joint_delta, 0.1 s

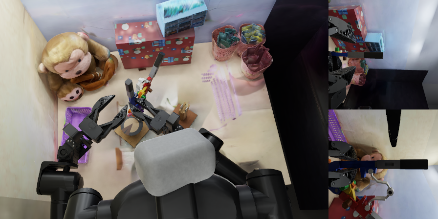R joints -3 -22 44 -115 -18 7 -1, 428 115 267, 69 72 -1, 72 -69 -6, 18. L joints 30 23 19 -144 30 22 -37, 394 151 367, 71 -71 -2, -71 -71 -1, 56. Camera 6 15 1266, 35 -2 -93, -10 -99 -2

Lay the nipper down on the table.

R495461454405426609496482 L512509506497466472492501
